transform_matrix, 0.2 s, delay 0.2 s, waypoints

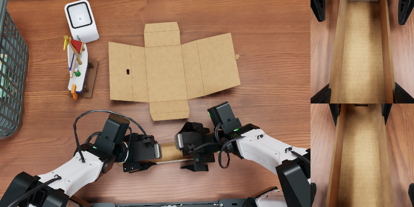R 178 -53 19, -6 71 -70, 100 8 0, 96. L 169 43 23, 6 -71 -71, -100 -9 0, 54. Camera 31 32 901, 32 -1 -95, -3 -100 0
right matrix: -0.060 0.996 -0.059 0.178 0.700 0.084 0.710 -0.053 0.712 0.001 -0.702 0.019; gripper: 0.096
left matrix: 0.064 -0.996 0.063 0.169 -0.703 -0.090 -0.706 0.043 0.709 0.001 -0.706 0.023; gripper: 0.054

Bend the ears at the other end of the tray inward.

right matrix: -0.063 0.996 -0.058 0.176 0.705 0.086 0.704 -0.055 0.707 0.004 -0.708 0.017; gripper: 0.097
left matrix: 0.065 -0.996 0.062 0.168 -0.707 -0.089 -0.701 0.042 0.704 0.002 -0.710 0.023
